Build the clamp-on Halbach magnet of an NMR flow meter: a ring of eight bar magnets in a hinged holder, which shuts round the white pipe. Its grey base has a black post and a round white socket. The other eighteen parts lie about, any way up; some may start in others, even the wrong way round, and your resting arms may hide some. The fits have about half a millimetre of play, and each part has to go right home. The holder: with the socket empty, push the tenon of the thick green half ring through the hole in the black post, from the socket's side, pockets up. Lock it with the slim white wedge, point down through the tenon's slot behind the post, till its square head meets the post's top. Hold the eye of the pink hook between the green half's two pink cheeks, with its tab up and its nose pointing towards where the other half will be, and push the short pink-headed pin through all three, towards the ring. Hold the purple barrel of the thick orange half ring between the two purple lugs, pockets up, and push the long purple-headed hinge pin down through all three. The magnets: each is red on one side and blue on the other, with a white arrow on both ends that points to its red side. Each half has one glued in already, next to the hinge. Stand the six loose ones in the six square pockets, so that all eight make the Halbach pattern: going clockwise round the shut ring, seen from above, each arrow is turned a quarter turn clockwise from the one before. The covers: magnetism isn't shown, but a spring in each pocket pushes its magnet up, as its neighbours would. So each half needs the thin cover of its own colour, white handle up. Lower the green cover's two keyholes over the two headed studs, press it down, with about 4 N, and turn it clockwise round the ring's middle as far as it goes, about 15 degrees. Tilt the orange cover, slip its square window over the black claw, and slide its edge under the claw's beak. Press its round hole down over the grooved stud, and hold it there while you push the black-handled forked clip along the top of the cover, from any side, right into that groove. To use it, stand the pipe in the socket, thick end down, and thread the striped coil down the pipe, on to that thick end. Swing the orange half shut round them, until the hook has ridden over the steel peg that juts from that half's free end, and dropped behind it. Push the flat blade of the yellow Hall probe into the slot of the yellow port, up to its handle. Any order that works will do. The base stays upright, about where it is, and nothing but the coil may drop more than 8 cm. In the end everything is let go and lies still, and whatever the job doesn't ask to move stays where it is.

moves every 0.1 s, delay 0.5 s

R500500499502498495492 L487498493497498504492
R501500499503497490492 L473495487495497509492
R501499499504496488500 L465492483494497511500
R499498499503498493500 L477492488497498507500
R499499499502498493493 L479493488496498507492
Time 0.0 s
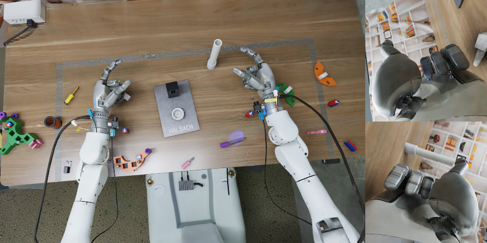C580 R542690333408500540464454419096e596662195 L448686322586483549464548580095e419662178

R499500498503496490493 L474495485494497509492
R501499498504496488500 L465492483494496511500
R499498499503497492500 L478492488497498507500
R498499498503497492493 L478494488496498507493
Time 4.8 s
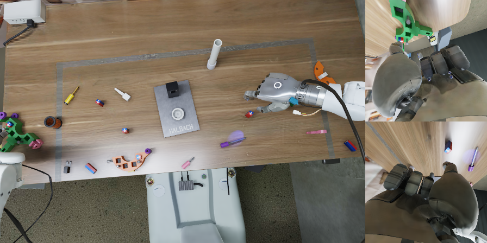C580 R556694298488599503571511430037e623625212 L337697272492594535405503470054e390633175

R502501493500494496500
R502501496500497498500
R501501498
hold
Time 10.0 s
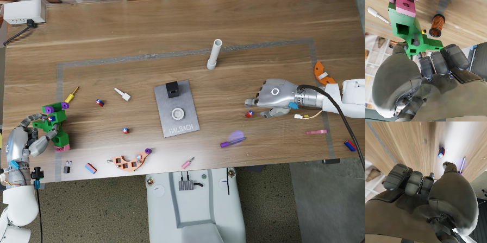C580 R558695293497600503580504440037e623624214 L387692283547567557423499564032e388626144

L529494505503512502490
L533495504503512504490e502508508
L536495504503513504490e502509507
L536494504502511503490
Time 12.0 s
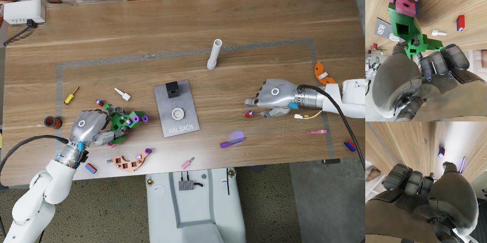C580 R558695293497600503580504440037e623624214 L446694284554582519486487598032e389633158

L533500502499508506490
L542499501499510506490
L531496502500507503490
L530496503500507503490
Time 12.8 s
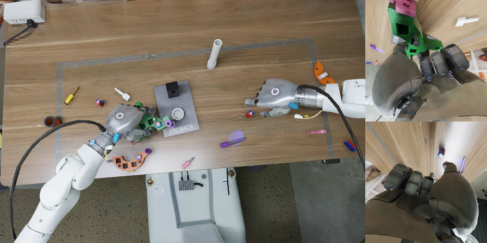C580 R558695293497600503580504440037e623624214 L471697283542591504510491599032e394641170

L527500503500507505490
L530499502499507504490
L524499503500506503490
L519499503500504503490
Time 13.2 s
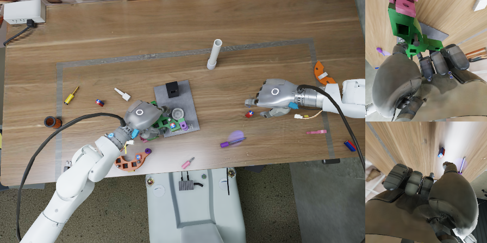C580 R558695293497600503580504440037e623624214 L481699283535594498520494598032e398645176

L511498502
L506498506500502500490
L503499509
L503499510
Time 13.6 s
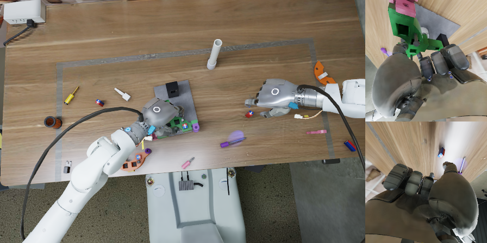C580 R558695293497600503580504440037e623624214 L492701283528596494530497595032e402648183

L503499509501501501490
L503500508
L503499509
L504499508500501500490
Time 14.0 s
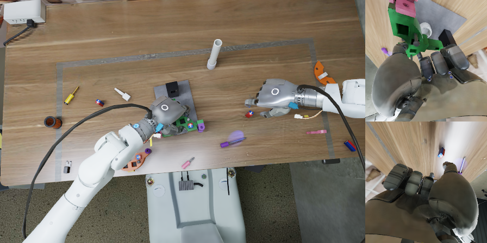C580 R558695293497600503580504440037e623624214 L494701285526596493532499595032e405649187

L503498505
L502497503
L501497501
L501496501
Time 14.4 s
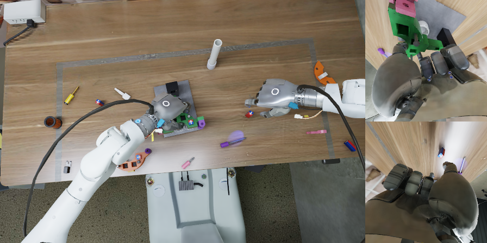C580 R558695293497600503580504440037e623624214 L495703287524597493533499594032e406649190

L501496501
L501496501
L501497502
L501497502
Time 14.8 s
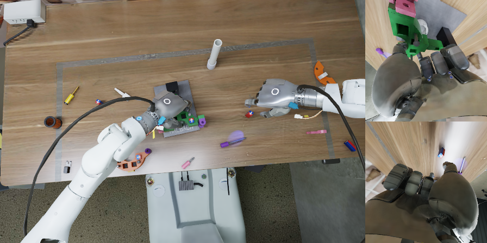C580 R558695293497600503580504440037e623624214 L496703288524597492534499594032e407649191

L500498501
hold
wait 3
L499500503
L498500505
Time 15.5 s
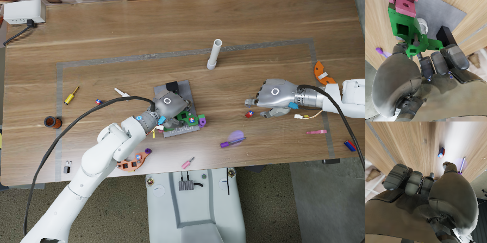C580 R558695293497600503580504440037e623624214 L496702289524597492534499594032e407649192

L497500506500499500490
L498501504
L499501503
L498501503
L498500502
L500499502
L500499502
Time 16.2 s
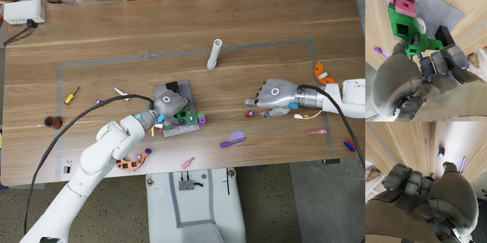C580 R558695293497600503580504440037e623624214 L495702290525597493533499594032e407649192

L501500502
hold
L500502501
L499503501
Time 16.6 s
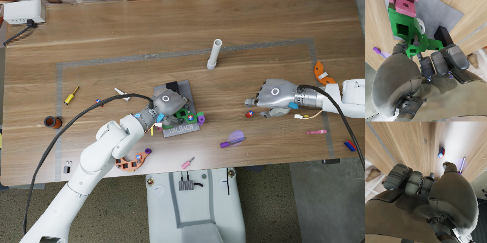C580 R558695293497600503580504440037e623624214 L495702291525597493533499594032e408649193

L498502501
hold
L499500501
L500500501
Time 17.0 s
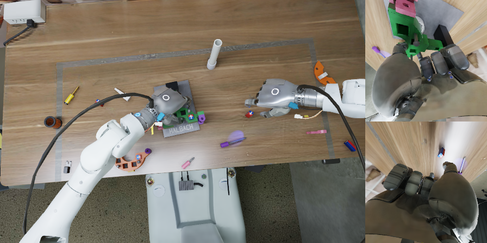C580 R558695293497600503580504440037e623624214 L495702291525597493533499594032e408649193

L499501502
L499502503
L499502504
L500501504
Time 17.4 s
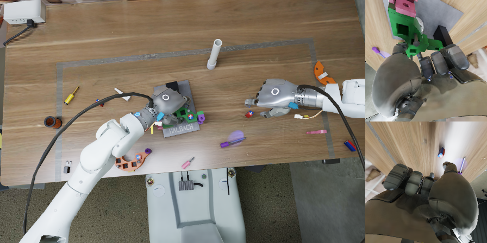C580 R558695293497600503580504440037e623624214 L495702292525597493533499594032e408649193

L500501504
L500501503
hold
hold
hold
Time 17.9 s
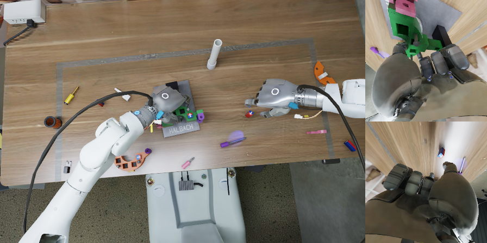C580 R558695293497600503580504440037e623624214 L494702293525597493533499594032e408648194

hold
L500501502
L499500503
L499500504
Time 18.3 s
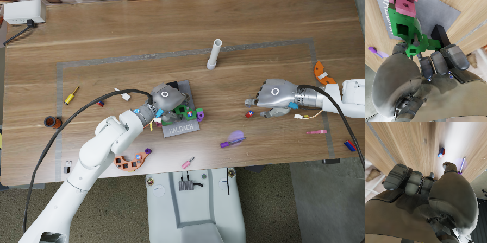C580 R558695293497600503580504440037e623624214 L494702294525597493533499594032e409648195

L498500504
L498500505
L499500505
L499500506
L499500505
L499500505
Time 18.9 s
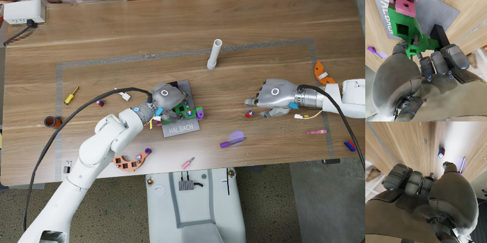C580 R558695293497600503580504440037e623624214 L494702295525597493533499594032e409648196

L499501505
L498500505
L498500505
L498500505
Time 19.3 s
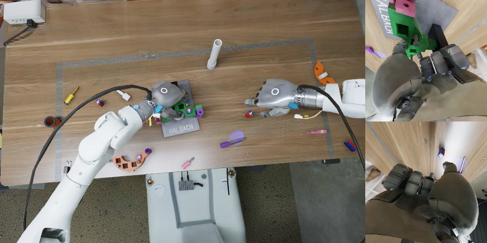C580 R558695293497600503580504440037e623624214 L493702297524597493533499594032e410648197

L499499506
L499500506
L499500506
L499500505
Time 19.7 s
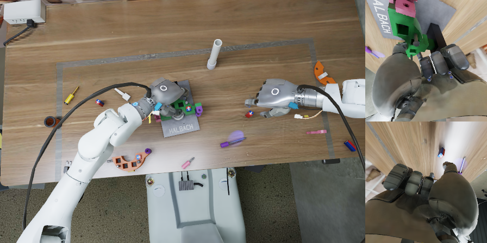C580 R558695293497600503580504440037e623624214 L493702299525597493533499594032e410647199

L498501505
L498500505
L498500505
L499500505
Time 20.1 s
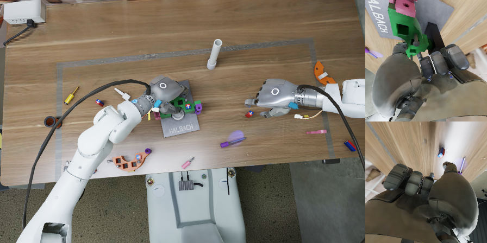C580 R558695293497600503580504440037e623624214 L493702301524597493533499594032e411647200

L499500505
L499500503
hold
hold
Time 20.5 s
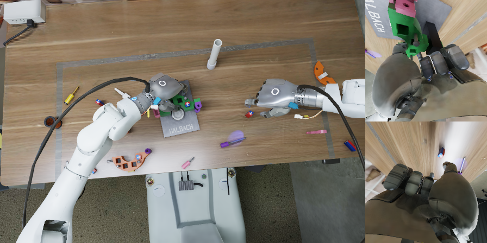C580 R558695293497600503580504440037e623624214 L492702303525597493533499594032e412647202

hold
L500500500500500500531
L501500500500500500531
L500501499500500500519
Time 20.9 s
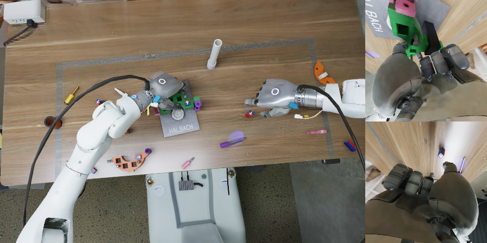C580 R558695293497600503580504440037e623624214 L492702304525597493533499594032e412646203

L500502498
L499502498
L499502499
L499503499
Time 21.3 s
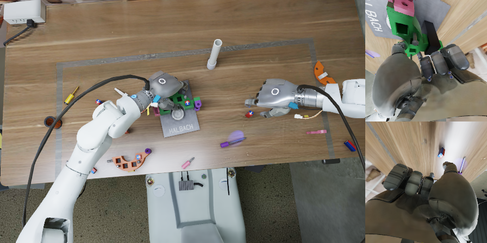C580 R558695293497600503580504440037e623624214 L492701304525597493533499594047e412646203

L499502499
L499502499
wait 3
L495484501
L491468502
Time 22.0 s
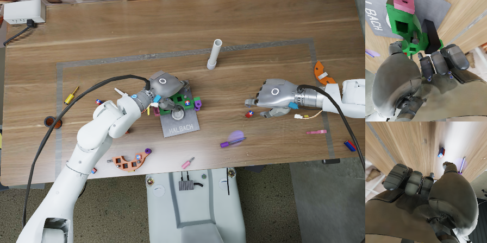C580 R558695293497600503580504440037e623624214 L493701304525597493533498594057e412646203

L483458504506500507500
L477459503511500513500
L478463498512501516492
L479466496512501516492
L480469496512501516494
L479470496512502516500
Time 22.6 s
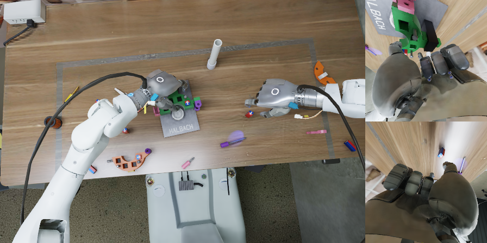C580 R558695293497600503580504440037e623624214 L488693304521598494533499594057e409644202

L478480496511503517500
L477487498511503517500
L476503498509504517495
L476516497507506517495
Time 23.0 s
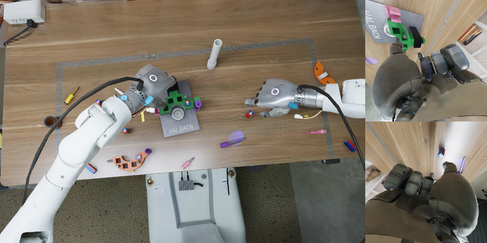C580 R558695293497600503580504440037e623624214 L480682304501600509534492594051e403639199

L479528496505506515500
L482533497503506512500
L484536497502506511500
L482537498501505511500
